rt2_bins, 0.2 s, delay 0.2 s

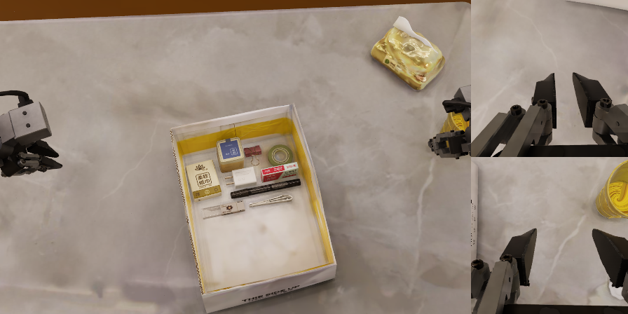R 491 -296 213, 41 7 -91, 17 -99 0, 53. L 489 331 214, 15 -39 -91, -94 -33 -1, 20. Camera 106 65 1064, 40 -2 -92, -5 -100 0

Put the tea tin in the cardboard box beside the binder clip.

0 128 128 128 128 128 128 119 128 128 128 128 128 128 205
